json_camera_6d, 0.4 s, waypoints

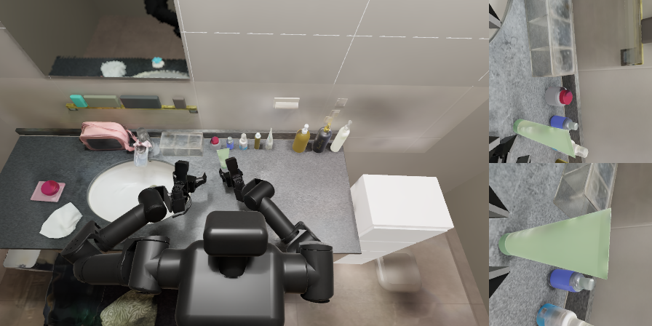R -84 28 1318, -33 -42 85, 92 -32 20, 51. L -229 39 1186, 10 -46 88, 99 13 -5, 100. Camera 1235, 2 -48 -87
{"right": {"position": [-0.084, 0.028, 1.318], "rotation": [-0.191, -0.850, -0.491, 0.924, -0.324, 0.201], "gripper": 0.051}, "left": {"position": [-0.229, 0.039, 1.186], "rotation": [0.095, -0.877, -0.471, 0.990, 0.133, -0.048], "gripper": 0.100}}

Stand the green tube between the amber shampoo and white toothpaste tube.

{"right": {"position": [-0.103, 0.001, 1.372], "rotation": [-0.191, -0.849, -0.493, 0.924, -0.325, 0.201], "gripper": 0.051}, "left": {"position": [-0.229, 0.039, 1.186], "rotation": [0.094, -0.877, -0.471, 0.990, 0.132, -0.048], "gripper": 0.100}}
